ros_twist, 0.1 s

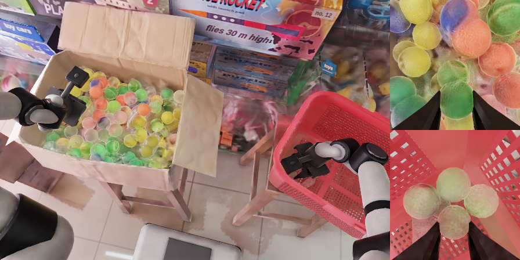R 413 -276 704, -28 28 -92, 81 58 -7, 29. L 414 383 836, 48 7 -87, -25 -95 -22, 31. Camera 115 -45 1558, 39 11 -91, 24 -97 -1

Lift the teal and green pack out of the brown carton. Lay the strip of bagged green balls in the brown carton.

right_twist: {linear: {x: 0.000, y: 0.000, z: 0.000}, angular: {x: 0.00, y: 0.00, z: 0.00}}
right_gripper: {position: 0.000}
left_twist: {linear: {x: 0.003, y: -0.005, z: -0.003}, angular: {x: 0.00, y: 0.00, z: 0.00}}
left_gripper: {position: 0.000}
